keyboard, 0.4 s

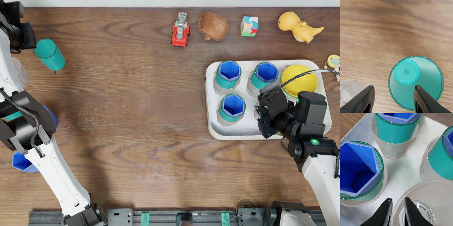R 264 765 276, -30 70 65, 87 -8 49, 14. L -426 752 485, -5 90 44, 99 -3 17, 38. Camera 906, 1 95 32, 100 -1 0

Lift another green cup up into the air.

R> x14 L> d1 f1 s1
